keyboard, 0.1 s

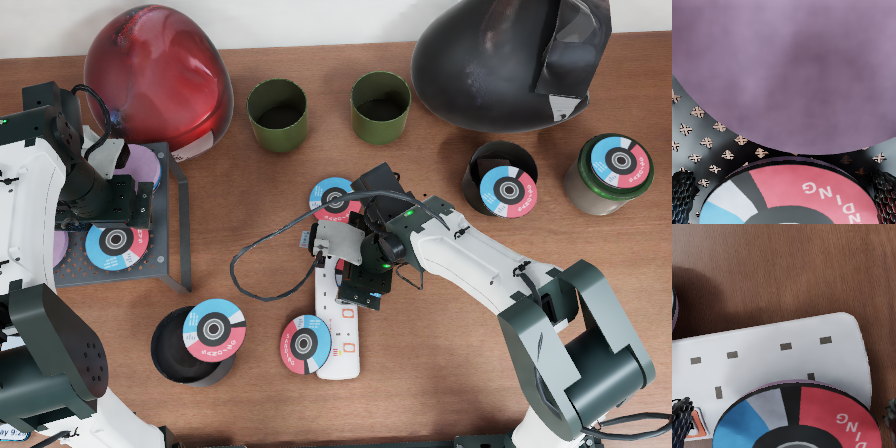R 5 852 245, -47 88 -2, 13 9 99, 91. L -331 759 295, 1 100 1, 100 -1 1, 91. Camera 909, -1 93 36, 100 1 0

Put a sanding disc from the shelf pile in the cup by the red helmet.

-
